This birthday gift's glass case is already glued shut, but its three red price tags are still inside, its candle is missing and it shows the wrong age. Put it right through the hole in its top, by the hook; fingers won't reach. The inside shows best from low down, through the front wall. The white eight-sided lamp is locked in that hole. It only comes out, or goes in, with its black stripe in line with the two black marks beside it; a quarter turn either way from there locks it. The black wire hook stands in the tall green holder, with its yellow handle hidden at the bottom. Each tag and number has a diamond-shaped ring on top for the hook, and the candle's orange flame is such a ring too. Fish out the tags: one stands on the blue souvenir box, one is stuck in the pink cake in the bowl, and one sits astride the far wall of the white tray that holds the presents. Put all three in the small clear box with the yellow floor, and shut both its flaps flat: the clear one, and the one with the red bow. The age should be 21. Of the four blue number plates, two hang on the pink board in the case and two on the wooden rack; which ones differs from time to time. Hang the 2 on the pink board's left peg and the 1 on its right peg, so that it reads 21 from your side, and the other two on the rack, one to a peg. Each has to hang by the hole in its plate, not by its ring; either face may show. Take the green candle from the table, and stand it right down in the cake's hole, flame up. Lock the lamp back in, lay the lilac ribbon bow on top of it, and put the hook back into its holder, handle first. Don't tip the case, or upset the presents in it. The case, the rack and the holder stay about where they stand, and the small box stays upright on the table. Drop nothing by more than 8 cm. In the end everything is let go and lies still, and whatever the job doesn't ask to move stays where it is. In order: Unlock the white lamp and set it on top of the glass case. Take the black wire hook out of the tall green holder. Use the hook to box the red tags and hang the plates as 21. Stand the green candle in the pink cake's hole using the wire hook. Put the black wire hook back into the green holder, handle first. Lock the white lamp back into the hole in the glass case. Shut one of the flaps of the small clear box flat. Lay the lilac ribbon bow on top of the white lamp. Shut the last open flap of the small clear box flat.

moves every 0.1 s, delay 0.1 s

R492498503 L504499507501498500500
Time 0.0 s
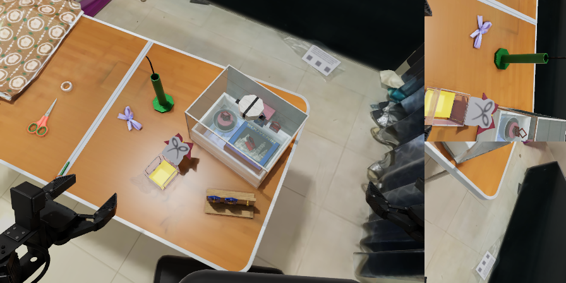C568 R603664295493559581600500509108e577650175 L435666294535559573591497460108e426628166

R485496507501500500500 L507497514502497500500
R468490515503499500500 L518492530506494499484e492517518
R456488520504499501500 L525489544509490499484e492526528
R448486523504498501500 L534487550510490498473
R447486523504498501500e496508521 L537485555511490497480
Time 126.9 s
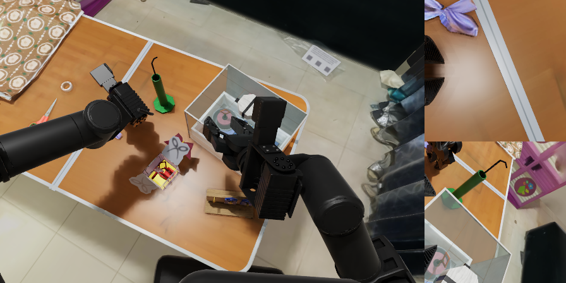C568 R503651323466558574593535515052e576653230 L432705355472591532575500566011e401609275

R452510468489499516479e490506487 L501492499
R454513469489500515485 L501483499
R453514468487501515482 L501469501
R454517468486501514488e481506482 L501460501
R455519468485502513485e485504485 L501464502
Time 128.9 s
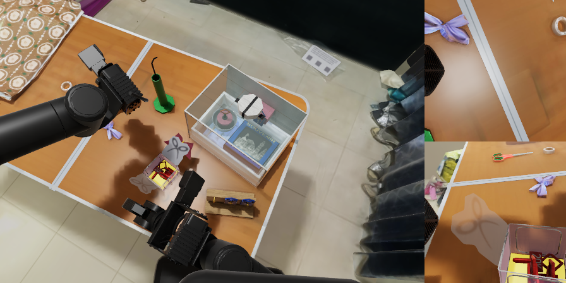C568 R446687283432564536556577469000e558659213 L432688355472591532575500566000e397601274

R501499502
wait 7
R505498506 L493504494500500500514
R511497512 L486507488500500500514
R515492517501503500500 L477512481499499500534
R516487519501506500500e511498514 L474515477499499500527
R515486518500507500500e510498515 L474521481499499501529
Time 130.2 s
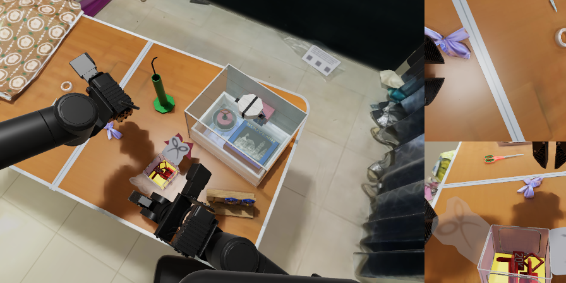C568 R450685289434564538555577467000e560659215 L426691350473591532575499566024e393600270

R514487518501507499500 L477525487499499501518
R514490519500508500500 L483526497500499500509
R515492521500508501500 L486526504
R515498521500508500500e507498511 L493522503
R514502521500508500500e508497513 L498517500
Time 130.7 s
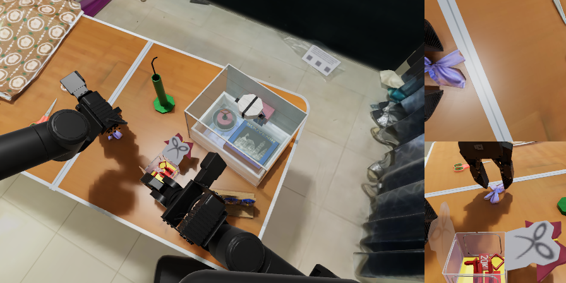C568 R458680299440564548550577459000e562658219 L418702347473591532574499567045e391602266

R512510520501508499500 L499509500499500501460
R511516519500509500500 L499503500499500501460
R506520512499509500500 L499501500500500501465
R504521508499510500500e494500501 L500501500500500500483
R500518502499508500500e496499503 L500493499500500500486
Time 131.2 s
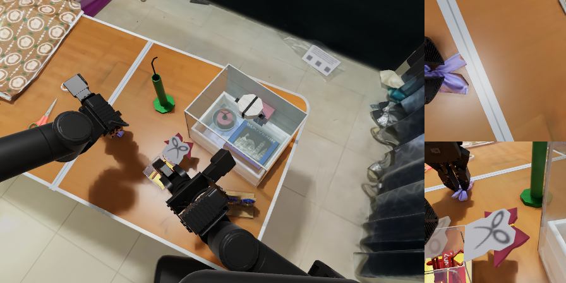C568 R464686309449564558542577452000e561658221 L417705347472591531574500567015e392603267

R498514500500505499500 L500484499500500500486
R497507500 L500469502500500500486
R498504497 L501460503
R499503497e507498509 L502464504
R499503497e508497512 L502473503
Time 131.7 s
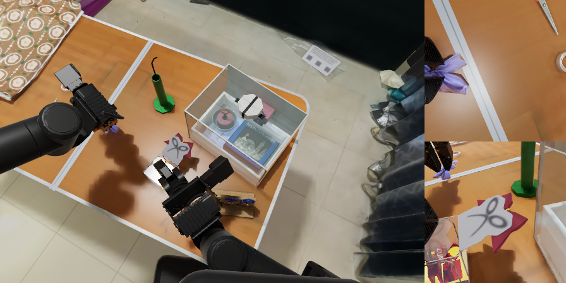C568 R463689310453564561538577449000e560657222 L417693347471591530574501567015e389599265

R499503498 L501486502
R500503498 L500494502
R500503498
R500503498
R500503498
R500503498
R500503498
R500503499
R500503499
R504493498500500499514 L504492499500503500490
R507485497501501498511 L507483498500507500490
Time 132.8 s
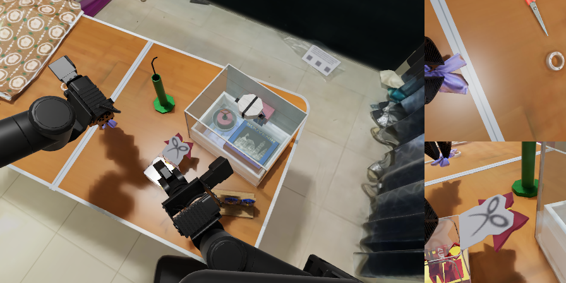C568 R463689309453564561539577449001e561657225 L418688347472591531575501566015e387597264

R514476501504503495531 L512470499501512500490
R517471504505504494525 L515461499501515500490
R519477507505504494540e506496513 L517457499501515499490
R521486509505505493530e507496514 L517457499501515499490
R523494512507505491540 L518457499501516500490
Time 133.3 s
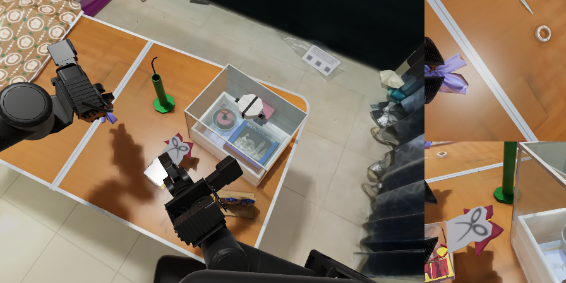C568 R473681310465566566544574450044e564656227 L425671345480591536588501547015e384591260

R523499512507505492529 L519458499501516500490
R521514512507504496523 L523460500502516500490
R516524512508502500512 L525462501502517500490
R505526514508501501506 L531467502501517499490
R493519519508500502500 L535470505501517499490
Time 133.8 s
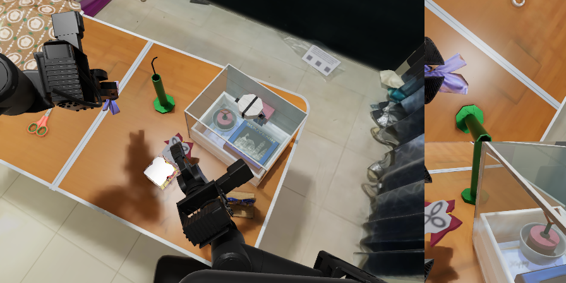C568 R482686317474558577547578458083e567656227 L437652344492591541599501517015e384586260

R486512522509500503500 L539477506501517500490
R485510524510501503500 L541481507501516500490e517487523
R489503519507501503500 L543487506500516500490e519486525
R493495513504500502500 L541489508500515500490
R497482509 L543493507500515500490
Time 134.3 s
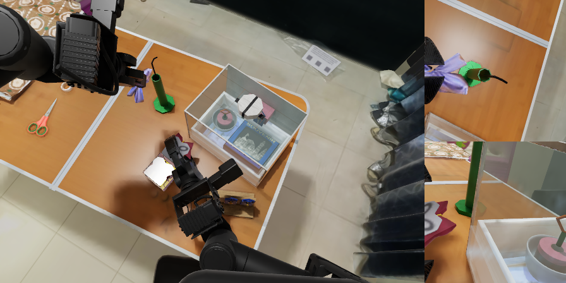C568 R476692326471545585543585470084e561656227 L458642346506591542599500486015e391581270

R499473506500501500500 L543494506500514500490
R498467504496501503500e504495516 L543496504500513500490
R497467503494501506500e504494517 L542498503501512500490
R495469497492501508484 L541501500500510500490
R492474489489500509484 L540504498500508500490
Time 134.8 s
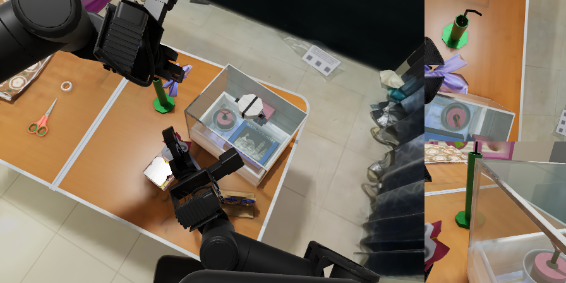C568 R475682327470551581539584461082e562655232 L480640349516591539593500463015e403579282

R491482484489499508464 L539507496500507500490
R491488483490498506472 L539510494500506500490
R491497482492496504460e506498504 L539511494500506500490e525497513
R490501482495494503470e510498504 L538512493499506500490e526496512
R490505484497493501467 L536511494500505501490
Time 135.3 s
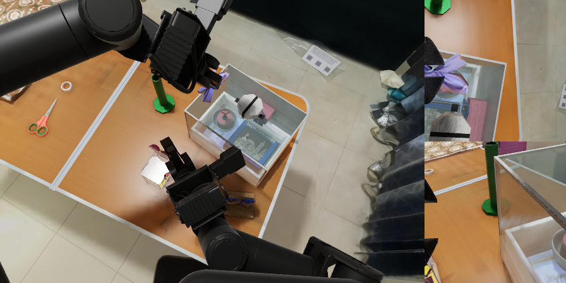C568 R471679317462563567533577446035e563654233 L500643346521591537587499451015e415578290

R487507484498493501479 L537511494500505501490
R485510486500495501482 L534512493500504500490
R484513487501497501491 L529512493500503500490
R487516490 L523514492
R490516494 L521514492
